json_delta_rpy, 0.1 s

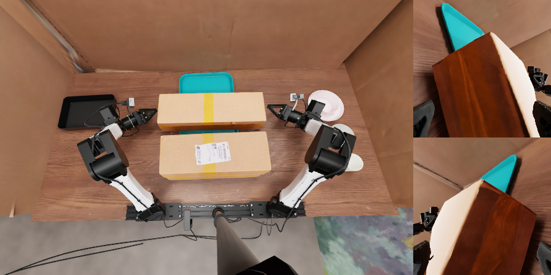R 456 -277 110, 54 82 -19, 37 -43 -83, 94. L 449 291 103, 55 -81 -19, -34 -43 84, 94. Camera 30 35 900, 33 0 -94, -2 -100 -1

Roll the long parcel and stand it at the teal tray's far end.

{"right": {"position": {"x": -0.2, "y": -0.5, "z": 0.0}}, "left": {"position": {"x": -0.5, "y": -0.1, "z": -0.3}}}
